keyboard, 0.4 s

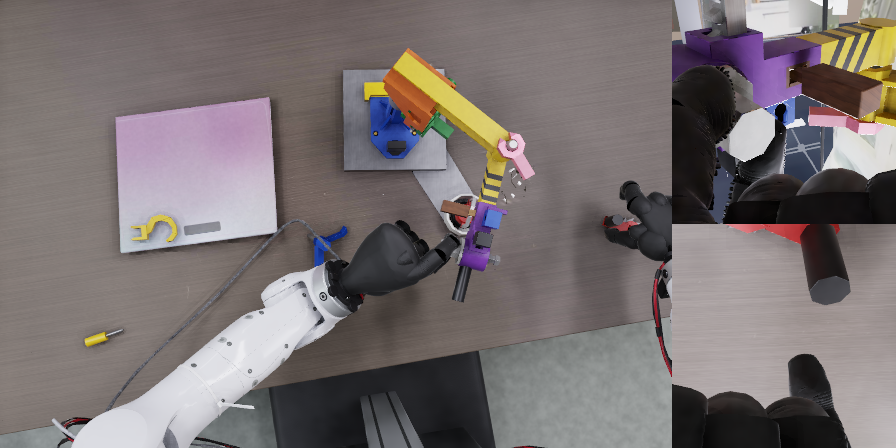R 446 1091 97, -58 80 14, -38 -12 -92, 48, tips -1 -111 200, 6 -176 197, -3 -123 118, 10 -123 107, 23 -120 99. L 150 947 41, 98 21 4, 13 -74 66, 17, tips -17 127 194, -18 153 192, -27 122 116, -12 121 111, 6 120 104. Camera 1167, 0 100 8, 100 0 0

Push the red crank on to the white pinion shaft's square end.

R> d8 f15 s2 i3 q1 l2 z2 L> x17
